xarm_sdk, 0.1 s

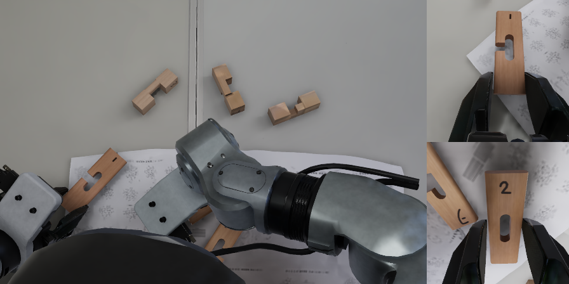R 265 5 26, 5 -2 -100, 73 68 2, 28. L 225 173 35, 69 -39 -61, -53 -85 -6, 28. Camera 72 -23 737, 34 5 -94, 16 -99 0
right.set_servo_cartesian([265.5, 5.1, 25.9, 178.9, 2.7, 132.7])
right.set_gripper_position(286)
left.set_servo_cartesian([225.2, 173.2, 35.1, -174.1, -52.3, -36.7])
left.set_gripper_position(288)

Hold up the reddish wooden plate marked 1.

right.set_servo_cartesian([270.7, 1.3, 46.0, 178.3, -0.1, 135.6])
right.set_gripper_position(0)
left.set_servo_cartesian([222.8, 169.2, 55.5, -148.4, -55.5, -67.5])
left.set_gripper_position(0)
